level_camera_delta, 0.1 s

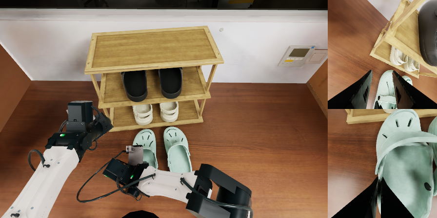R -116 746 262, -13 81 57, 99 9 10, 5. L -230 598 374, 1 72 69, 81 -42 42, 42. Camera 786, 0 80 59, 100 0 0

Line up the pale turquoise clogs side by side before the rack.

R500500500500500500537 L500500500500500500501
